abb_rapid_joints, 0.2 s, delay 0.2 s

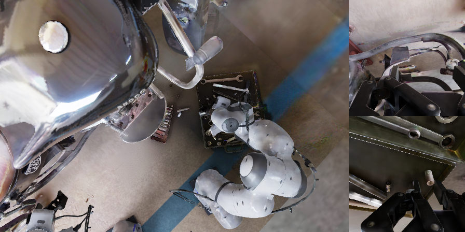R joints -90 21 42 -144 -127 185 80, 384 -465 31, 42 -4 -91, 8 100 -1, 31. L joints 4 -62 8 -160 3 126 6, 348 323 367, 47 1 -88, -2 100 0, 89. Camera 314 -201 1399, 8 -6 -100, -50 -87 1
T_ROB_R: MoveAbsJ [-90.1,20.6,42.1,-143.7,-127.5,184.9,79.7], vmax, fine, tool0;
T_ROB_R: g_MoveTo 30.9;
T_ROB_L: MoveAbsJ [4.3,-62.4,7.6,-160.0,3.1,125.7,6.0], vmax, fine, tool0;
T_ROB_L: g_MoveTo 88.5;

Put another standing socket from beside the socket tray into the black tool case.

T_ROB_R: MoveAbsJ [-89.1,11.5,44.7,-146.9,-120.9,190.4,83.3], vmax, fine, tool0;
T_ROB_R: g_MoveTo 40.9;
T_ROB_L: g_MoveTo 88.6;
